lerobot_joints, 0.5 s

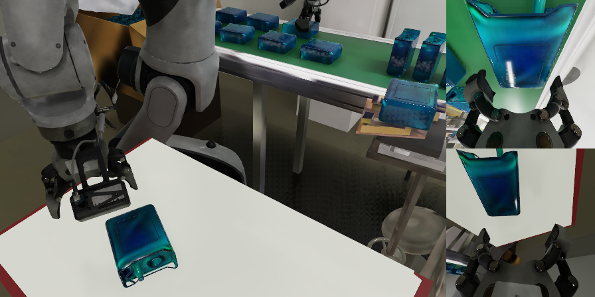R joints -93 46 20 -102 64 -12 29, 95 -633 101, -1 -1 -100, -73 -69 2, 121. L joints 132 47 -75 -101 154 12 17, 294 481 32, 0 0 -100, 33 95 0, 120. Camera 437 -924 501, -29 74 -61, 94 33 -5
{"right_j1.pos": -92.5, "right_j2.pos": 46.1, "right_j3.pos": 19.6, "right_j4.pos": -101.6, "right_j5.pos": 64.0, "right_j6.pos": -11.7, "right_j7.pos": 29.2, "right_grip.pos": 100, "left_j1.pos": 131.6, "left_j2.pos": 46.9, "left_j3.pos": -74.8, "left_j4.pos": -101.1, "left_j5.pos": 153.7, "left_j6.pos": 11.5, "left_j7.pos": 17.3, "left_grip.pos": 99}

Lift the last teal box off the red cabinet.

{"right_j1.pos": -94.5, "right_j2.pos": 46.8, "right_j3.pos": 27.0, "right_j4.pos": -102.9, "right_j5.pos": 65.5, "right_j6.pos": -6.5, "right_j7.pos": 30.2, "right_grip.pos": 100, "left_j1.pos": 122.8, "left_j2.pos": 48.9, "left_j3.pos": -70.0, "left_j4.pos": -104.7, "left_j5.pos": 152.8, "left_j6.pos": 14.0, "left_j7.pos": 20.1, "left_grip.pos": 100}
